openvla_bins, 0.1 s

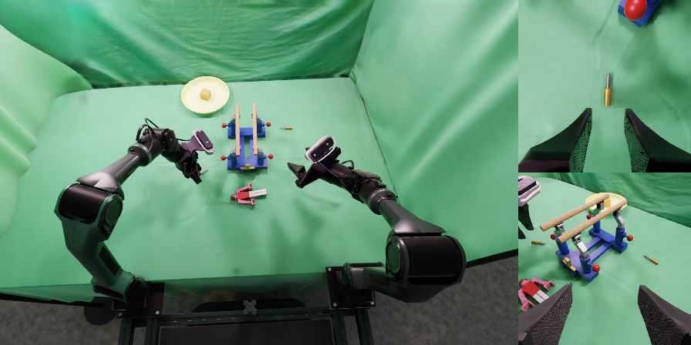R 122 -40 842, -59 -34 73, 73 -60 32, 69. L -210 -9 936, 13 37 92, 55 74 -38, 35. Camera 883, 1 -46 -89

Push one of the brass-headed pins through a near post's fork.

128 128 128 128 128 128 179 128 129 130 128 128 128 88
